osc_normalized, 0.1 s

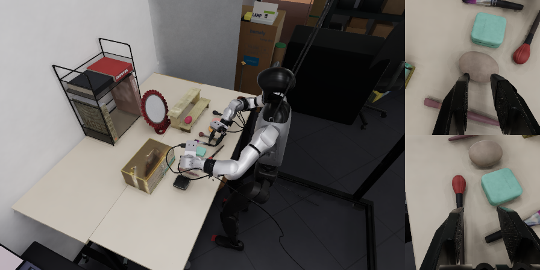R 252 54 61, 25 70 -67, 94 -34 -1, 36. L 304 192 60, 15 -68 -72, -97 -25 3, 23. Camera -14 859 974, 26 -65 -71, -93 -37 0

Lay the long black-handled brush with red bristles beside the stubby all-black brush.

[-0.003, 0.020, -0.004, -0.002, -0.001, 0.013, 0.11, -0.002, -0.003, -0.002, 0.000, 0.000, 0.000, 0.43]
